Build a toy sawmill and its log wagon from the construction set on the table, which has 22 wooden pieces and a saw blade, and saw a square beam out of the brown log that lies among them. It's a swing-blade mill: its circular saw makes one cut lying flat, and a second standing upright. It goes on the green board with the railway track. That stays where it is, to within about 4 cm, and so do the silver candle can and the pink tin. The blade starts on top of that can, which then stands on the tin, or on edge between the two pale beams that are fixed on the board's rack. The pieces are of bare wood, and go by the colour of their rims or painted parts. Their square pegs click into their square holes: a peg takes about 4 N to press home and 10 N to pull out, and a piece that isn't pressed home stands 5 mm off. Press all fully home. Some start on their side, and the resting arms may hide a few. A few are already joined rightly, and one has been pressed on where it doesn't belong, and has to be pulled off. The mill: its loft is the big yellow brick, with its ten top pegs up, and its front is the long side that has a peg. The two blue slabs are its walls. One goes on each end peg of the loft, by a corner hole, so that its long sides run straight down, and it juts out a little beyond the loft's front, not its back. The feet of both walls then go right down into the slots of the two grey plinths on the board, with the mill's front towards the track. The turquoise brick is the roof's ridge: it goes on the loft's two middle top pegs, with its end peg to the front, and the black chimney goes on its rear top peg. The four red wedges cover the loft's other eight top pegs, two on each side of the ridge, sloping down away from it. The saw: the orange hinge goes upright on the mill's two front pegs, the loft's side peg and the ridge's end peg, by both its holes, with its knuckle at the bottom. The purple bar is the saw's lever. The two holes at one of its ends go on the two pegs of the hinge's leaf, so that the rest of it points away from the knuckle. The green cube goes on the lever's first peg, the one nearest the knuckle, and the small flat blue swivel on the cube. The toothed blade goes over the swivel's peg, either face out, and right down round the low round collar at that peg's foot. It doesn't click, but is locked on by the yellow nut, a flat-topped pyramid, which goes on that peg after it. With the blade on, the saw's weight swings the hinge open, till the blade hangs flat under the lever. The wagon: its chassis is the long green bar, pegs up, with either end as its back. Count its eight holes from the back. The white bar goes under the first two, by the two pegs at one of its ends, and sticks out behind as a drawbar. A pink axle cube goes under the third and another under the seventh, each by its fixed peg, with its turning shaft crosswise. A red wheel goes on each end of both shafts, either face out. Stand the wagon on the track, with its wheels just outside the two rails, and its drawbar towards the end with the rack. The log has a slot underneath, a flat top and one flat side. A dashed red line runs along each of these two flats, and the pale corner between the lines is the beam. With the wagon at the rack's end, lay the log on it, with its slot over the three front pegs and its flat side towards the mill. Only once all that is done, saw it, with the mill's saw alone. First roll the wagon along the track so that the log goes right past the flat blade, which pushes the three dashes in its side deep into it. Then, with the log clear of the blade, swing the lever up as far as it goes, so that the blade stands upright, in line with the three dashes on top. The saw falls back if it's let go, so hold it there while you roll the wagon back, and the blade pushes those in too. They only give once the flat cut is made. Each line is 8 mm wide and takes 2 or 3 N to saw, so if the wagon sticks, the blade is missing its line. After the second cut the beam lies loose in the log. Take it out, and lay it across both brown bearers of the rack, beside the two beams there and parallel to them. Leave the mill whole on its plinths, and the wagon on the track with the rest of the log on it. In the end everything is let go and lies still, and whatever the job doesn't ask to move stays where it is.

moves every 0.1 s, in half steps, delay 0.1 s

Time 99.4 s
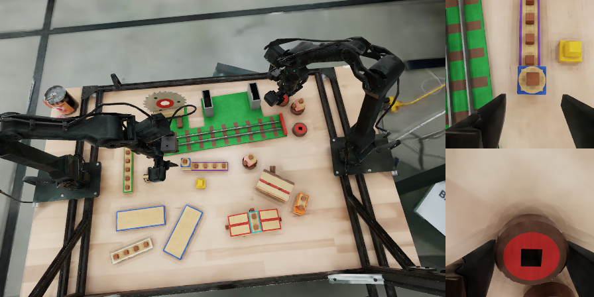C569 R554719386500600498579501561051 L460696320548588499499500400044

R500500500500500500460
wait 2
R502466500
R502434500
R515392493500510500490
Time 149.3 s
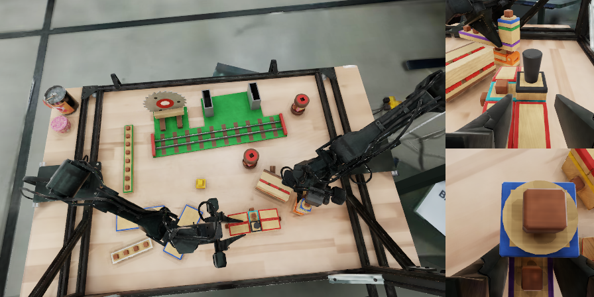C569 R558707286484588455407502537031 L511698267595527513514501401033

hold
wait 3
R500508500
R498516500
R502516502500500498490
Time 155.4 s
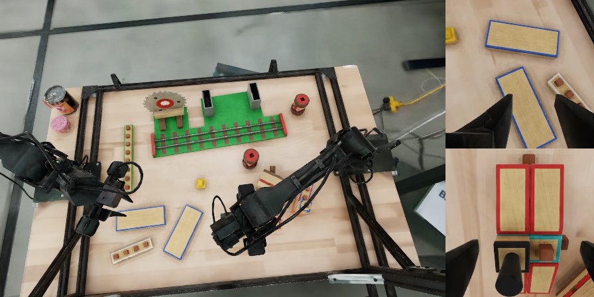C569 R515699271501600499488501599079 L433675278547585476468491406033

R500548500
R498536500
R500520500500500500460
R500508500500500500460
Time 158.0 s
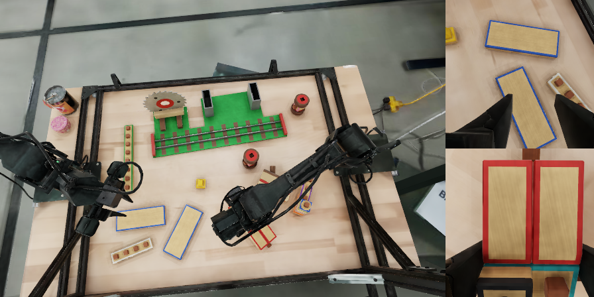C569 R515706275501600499580500560063 L433675278547585476468491406033

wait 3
R500512500502500500490 L510538501504486520540
R500526500 L520574502510470541540
R500520500502500500515 L526600501514458558534
R500508500502500500515 L528608499516454562514
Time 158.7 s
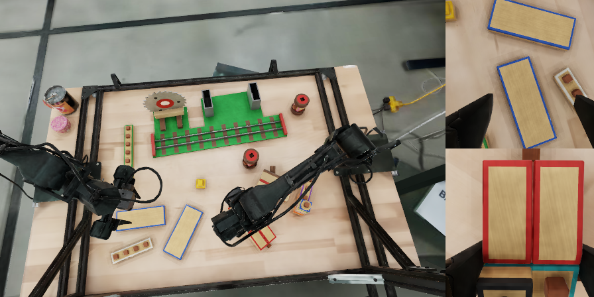C569 R515708275500600499580500560063 L435682278537591483478491403065

R500502502502500500513 L524594498513460554500
L520578498512466543500
R502474500 L510542499506482525500
R504448500 L504514498501494508500
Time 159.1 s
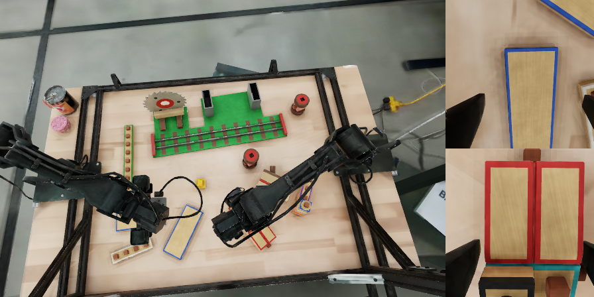C569 R514708275500600500579500561076 L440701278503600499508499400079

R500408500495500506500
R498386498493500513500
R496382502490472519500
R497394508490446521500
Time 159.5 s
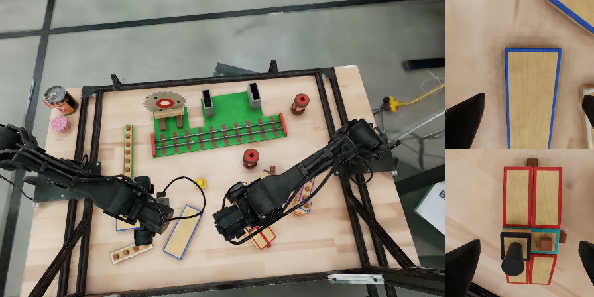C569 R514689275494600497578506562076 L440702278499600500512500401079

R497436510496418516500
R495472512501406512500
R495496512505402511500
R495502514505400511500
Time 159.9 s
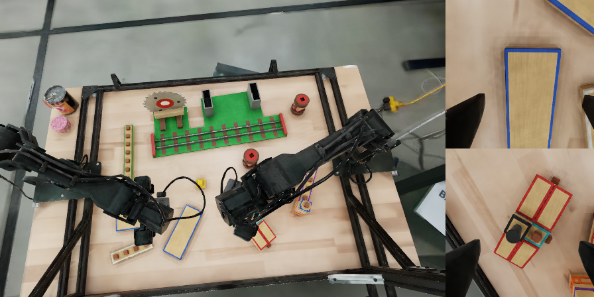C569 R513678277489599488532515593076 L440702278500600500512500401079

R495502514507400513500
R493502513505402515500
R493502511504400517500
R493502511502400516500
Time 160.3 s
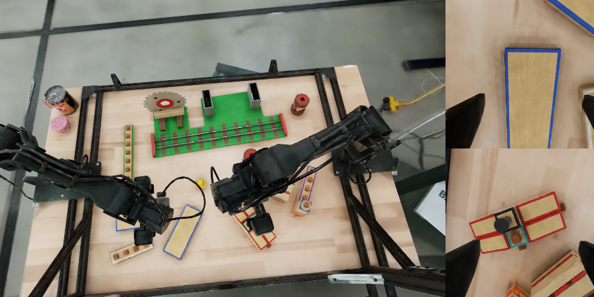C569 R512678279491598482464514592076 L440702278499600500512500401079

R493504511502400520500
R493502513502400522500
R495502514504402524500
R493500513502402524500
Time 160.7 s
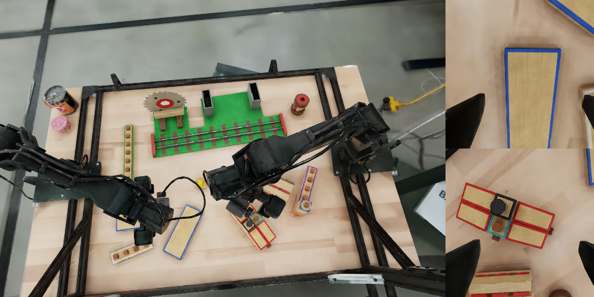C569 R510678282493597476412506548076 L440702278499600500512500401079

R493500513501404526500
R493500511499404530500
R493510511497404528500
R493518509496404524500
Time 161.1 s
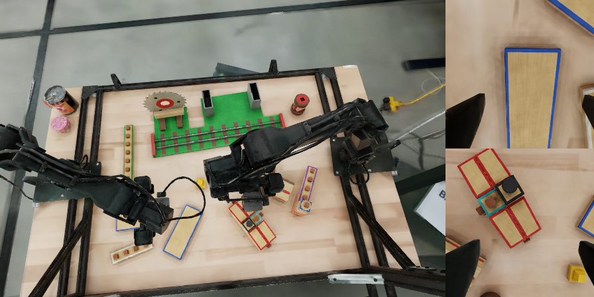C569 R509678284494595470402489483076 L440702278499600500512500401079

R497562494490422497500
R502602480487442469500
R508606477488474457500
R512586481492492459500
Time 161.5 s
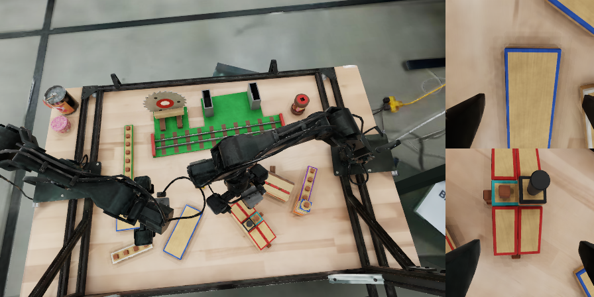C569 R509691283518591462420491441076 L440702278499600500512500401079

R505544488498500478500
R500516496501500492500
R500498500
hold
